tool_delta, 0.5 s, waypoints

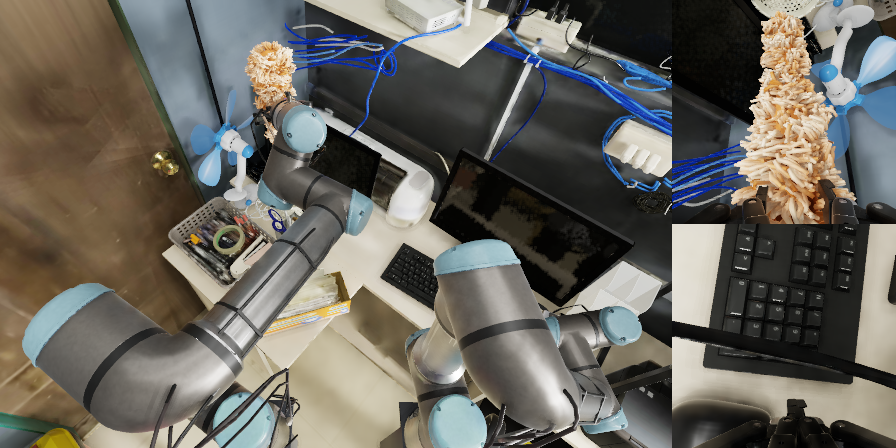R 603 1029 326, 5 98 21, 44 -21 87, 0. L -130 599 754, -28 50 82, -94 0 -33, 43. Camera 1086, 2 82 57, 100 -2 0

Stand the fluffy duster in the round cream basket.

R500500500500500500500 L638495622500516500460
